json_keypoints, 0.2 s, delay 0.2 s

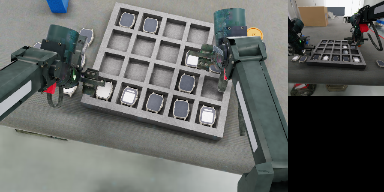R 584 -106 54, 39 -1 -92, 2 100 0, 41. L 456 236 49, 31 -2 -95, 2 100 -1, 50. Camera 178 1 803, 34 8 -94, 22 -97 0
{"right": {"points": [536.6, -104.9, 164.5, 583.0, -136.9, 54.2, 584.2, -75.7, 54.0]}, "left": {"points": [419.5, 237.9, 163.6, 456.9, 270.9, 49.0, 455.5, 200.5, 49.8]}}

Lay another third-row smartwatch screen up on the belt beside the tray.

{"right": {"points": [537.4, -103.5, 163.1, 584.4, -135.2, 53.1, 586.0, -75.0, 52.9]}, "left": {"points": [419.8, 236.0, 160.7, 457.0, 268.5, 45.7, 455.7, 197.6, 47.1]}}
